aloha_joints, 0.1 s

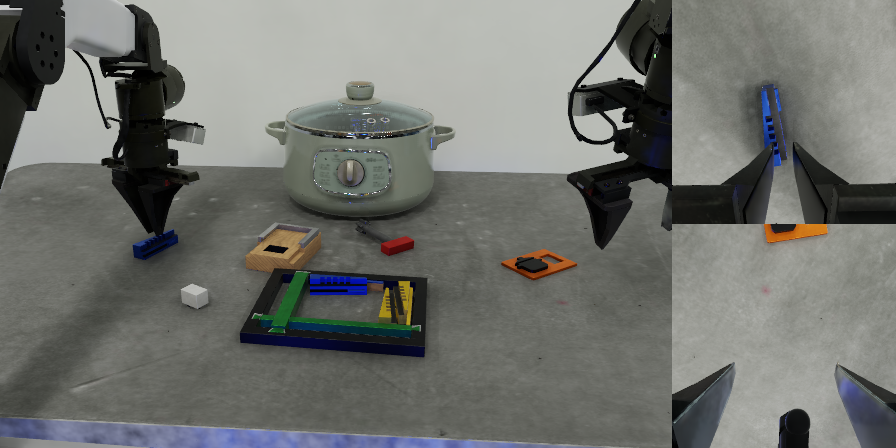R joints 5 81 66 -59 2 -22, 300 -283 120, 25 1 -97, 42 -90 10, 78. L joints -2 134 118 -75 0 28, 452 280 41, -4 -2 -100, -51 -86 4, 14. Camera -338 -46 368, 93 9 -37, 10 -99 0
[-0.040, 2.331, 2.061, -1.302, 0.008, 0.495, 0.15, 0.090, 1.412, 1.153, -1.024, 0.028, -0.377, 0.88]

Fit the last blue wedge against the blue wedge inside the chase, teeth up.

[-0.035, 2.329, 2.079, -1.287, -0.010, 0.500, 0.15, 0.090, 1.412, 1.153, -1.024, 0.028, -0.377, 0.89]
